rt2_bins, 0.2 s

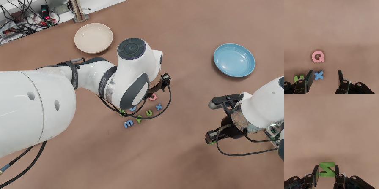R 80 -191 80, -2 23 -97, -22 -95 -22, 31. L 341 -108 81, 2 -27 -96, 0 -96 27, 47. Camera 89 106 759, 37 -21 -91, -48 -88 1

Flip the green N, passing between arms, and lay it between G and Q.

0 157 141 138 156 142 102 254 136 137 140 94 128 128 111
